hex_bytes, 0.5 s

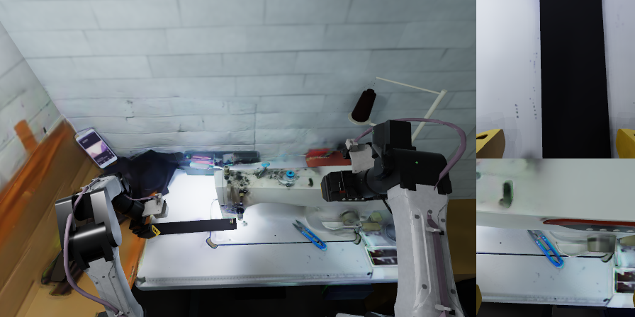R 269 511 371, -3 88 48, 100 0 6, 94. L -291 794 439, 52 85 3, 5 1 -100, 68. Camera 821, -1 73 68, 100 1 0

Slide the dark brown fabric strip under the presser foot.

8008008008008008000007C38038638017FC808454
